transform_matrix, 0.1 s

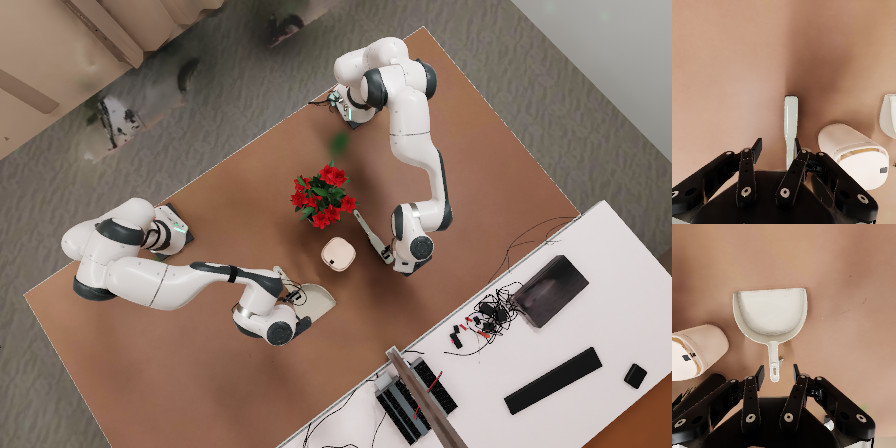R 516 -230 214, -20 -1 -98, -1 -100 1, 52. L 592 230 184, -12 1 -99, 1 -100 -1, 57. Camera 542 -7 1472, -11 8 -99, 58 81 0
right matrix: 0.980 -0.005 -0.197 0.516 -0.007 -1.000 -0.008 -0.230 -0.197 0.009 -0.980 0.214; gripper: 0.052
left matrix: 0.993 0.015 -0.117 0.592 0.016 -1.000 0.010 0.230 -0.117 -0.012 -0.993 0.184; gripper: 0.057

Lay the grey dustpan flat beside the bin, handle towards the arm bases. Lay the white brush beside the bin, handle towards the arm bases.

right matrix: 0.976 0.008 -0.217 0.515 0.008 -1.000 0.002 -0.230 -0.217 -0.004 -0.976 0.213
left matrix: 0.992 0.017 -0.122 0.588 0.017 -1.000 -0.002 0.230 -0.122 0.000 -0.993 0.189; gripper: 0.058
